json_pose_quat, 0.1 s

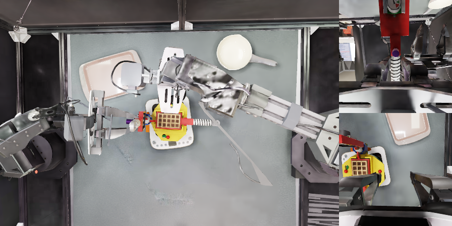R 210 40 188, 1 28 -96, 100 -5 0, 53. L 109 113 270, -5 -98 -20, 100 -6 2, 19. Camera 149 -1 773, -3 6 -100, 0 -100 -6
{"right": {"position": [0.210, 0.040, 0.188], "rotation": [0.099, -0.719, -0.681, -0.102], "gripper": 0.053}, "left": {"position": [0.109, 0.113, 0.270], "rotation": [0.440, 0.568, 0.526, -0.455], "gripper": 0.019}}

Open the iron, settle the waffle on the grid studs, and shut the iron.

{"right": {"position": [0.171, 0.041, 0.191], "rotation": [0.098, -0.718, -0.681, -0.106], "gripper": 0.055}, "left": {"position": [0.110, 0.134, 0.262], "rotation": [0.460, 0.536, 0.508, -0.492], "gripper": 0.013}}
